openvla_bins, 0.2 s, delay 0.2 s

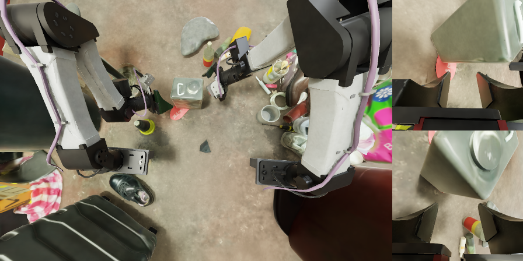R 56 -215 617, -77 16 62, -53 -71 -46, 80. L -137 -124 632, 75 -36 55, 66 39 -65, 52. Camera 741, -4 -11 -99

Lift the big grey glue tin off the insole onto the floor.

128 127 128 129 128 128 233 128 128 127 127 128 128 154
